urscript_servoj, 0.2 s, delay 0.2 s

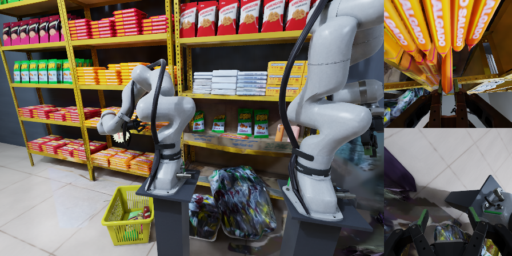R joints -49 -14 0 -157 -26 120 104, 131 -578 682, -50 -1 -87, -64 68 36, 82. L joints 27 60 45 -100 -101 53 63, 470 646 673, 69 -72 -1, 1 -1 100, 25. Camera -731 19 1032, 93 22 -29, 23 -97 -1
servoj([-0.8508, -0.2454, 0.0009, -2.7402, -0.4615, 2.0945, 1.8185]) # right
rq_move(24) # right
servoj([0.4628, 1.0554, 0.7809, -1.7409, -1.7548, 0.9292, 1.0914]) # left
rq_move(186) # left

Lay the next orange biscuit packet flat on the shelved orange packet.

servoj([0.5563, 1.1148, 0.8118, -1.6287, -1.6448, 0.7988, 1.1343]) # left
rq_move(227) # left
